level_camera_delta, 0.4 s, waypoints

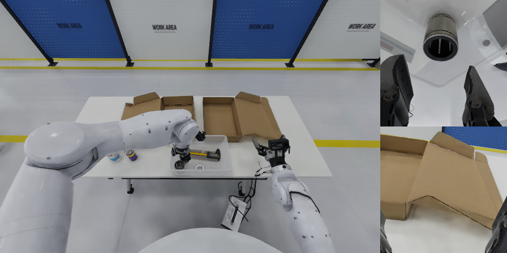R 351 596 372, -6 1 100, 99 -14 6, 120. L -44 653 292, -5 100 -4, 62 0 -78, 60. Camera 772, -1 81 59, 100 1 0

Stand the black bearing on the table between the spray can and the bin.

L499514501493499510501
